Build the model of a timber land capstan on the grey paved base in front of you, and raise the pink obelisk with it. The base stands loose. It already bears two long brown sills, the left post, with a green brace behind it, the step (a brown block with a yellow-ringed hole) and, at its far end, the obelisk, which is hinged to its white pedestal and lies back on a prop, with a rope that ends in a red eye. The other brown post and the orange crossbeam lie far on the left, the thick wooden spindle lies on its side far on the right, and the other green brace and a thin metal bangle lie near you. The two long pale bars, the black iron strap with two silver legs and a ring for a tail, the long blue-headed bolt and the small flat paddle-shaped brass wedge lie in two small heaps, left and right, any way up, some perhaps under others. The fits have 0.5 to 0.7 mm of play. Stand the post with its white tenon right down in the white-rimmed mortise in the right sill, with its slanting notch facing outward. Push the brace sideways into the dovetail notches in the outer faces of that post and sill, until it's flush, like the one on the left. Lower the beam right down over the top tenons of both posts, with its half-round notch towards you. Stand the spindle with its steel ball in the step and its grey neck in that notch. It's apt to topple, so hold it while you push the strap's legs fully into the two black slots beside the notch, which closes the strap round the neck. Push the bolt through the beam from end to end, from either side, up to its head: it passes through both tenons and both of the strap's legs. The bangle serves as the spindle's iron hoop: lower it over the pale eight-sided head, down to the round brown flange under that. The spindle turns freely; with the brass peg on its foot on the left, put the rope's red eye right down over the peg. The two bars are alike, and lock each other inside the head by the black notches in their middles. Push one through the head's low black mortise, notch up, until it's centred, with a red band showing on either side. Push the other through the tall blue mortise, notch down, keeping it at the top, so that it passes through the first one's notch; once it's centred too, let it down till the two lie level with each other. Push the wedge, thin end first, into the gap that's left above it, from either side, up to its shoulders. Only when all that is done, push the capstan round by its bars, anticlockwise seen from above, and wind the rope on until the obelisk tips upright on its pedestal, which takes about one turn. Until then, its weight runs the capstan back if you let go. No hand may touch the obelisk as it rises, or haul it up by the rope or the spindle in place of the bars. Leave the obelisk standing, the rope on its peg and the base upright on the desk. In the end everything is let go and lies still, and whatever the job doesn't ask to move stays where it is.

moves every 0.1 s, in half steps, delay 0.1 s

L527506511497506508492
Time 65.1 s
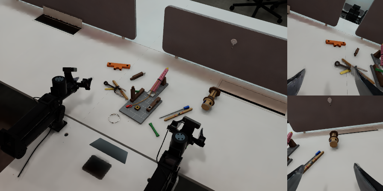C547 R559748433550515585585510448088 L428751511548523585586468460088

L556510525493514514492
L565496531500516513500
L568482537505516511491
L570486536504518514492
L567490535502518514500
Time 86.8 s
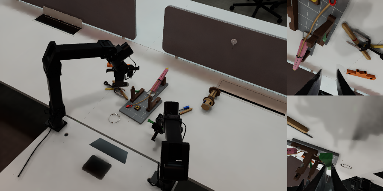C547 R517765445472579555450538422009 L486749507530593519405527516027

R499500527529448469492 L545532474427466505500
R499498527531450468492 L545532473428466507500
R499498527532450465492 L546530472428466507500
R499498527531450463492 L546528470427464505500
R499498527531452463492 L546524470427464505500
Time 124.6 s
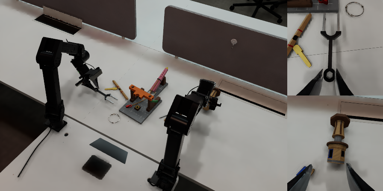C547 R581760477532573560590497456060 L441770507551576461439500421022

R517506499494518505500
R509502496497510499500
R505500497
R505498497
R505498497
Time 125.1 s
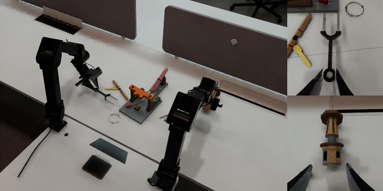C547 R583762477534577554585500447060 L441770507551576461439500421022

R505498497
R504498500
hold
hold
hold
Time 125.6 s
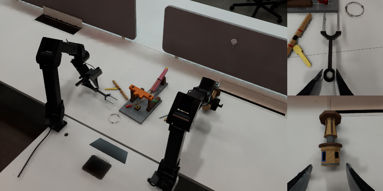C547 R584762477535577554584499446060 L441770507551576461439500421022

hold
R506528508
R511554515501498502500
R510548511
R508530512
R509524515
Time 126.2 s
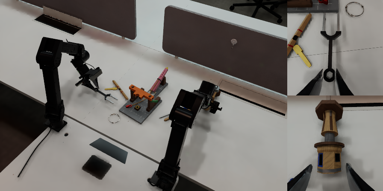C547 R585770478535577553584499446060 L441770507551576461439500421022

R508526516
R509518515
R508506512
R503500507
R502498504500498500460
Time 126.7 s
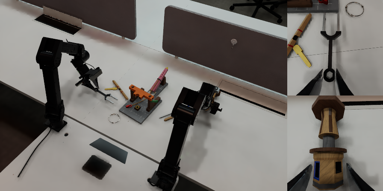C547 R587774481535577554584500446060 L441770507551576461439500421022

R501498502500498500460
R501500502500498500460
R498502501500498500460
R500500500500498500460
R500500500500498500460
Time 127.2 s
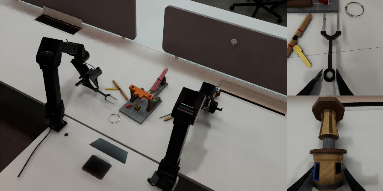C547 R587774481535577554584499446043 L441770507551576461439500421022

R498492501
R498482501
R498464501
R498446501
R502454504
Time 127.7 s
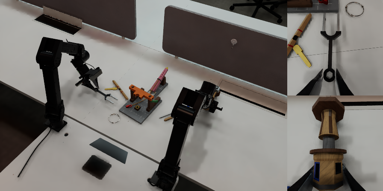C547 R587771481533578553585500447043 L441770507551576461439500421022

R502474504
R500492500
R501490502
R502488504
R502490504
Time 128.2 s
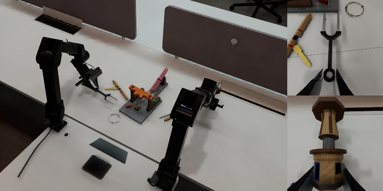C547 R587768481533578553585500447043 L441770507551576461439500421022

R502490504
R502492504
R502494504
R501496502
hold
hold
